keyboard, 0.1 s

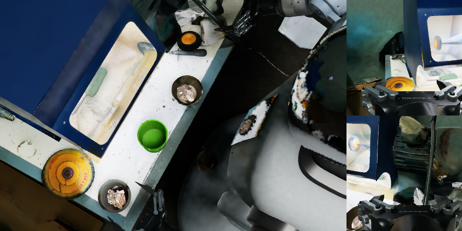R 117 994 525, -81 57 16, 21 3 98, 103. L -128 1029 44, -76 29 58, 61 2 79, 103. Camera 1197, 0 97 24, 100 0 0

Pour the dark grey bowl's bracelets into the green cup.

L> d5 f15 s8 l1
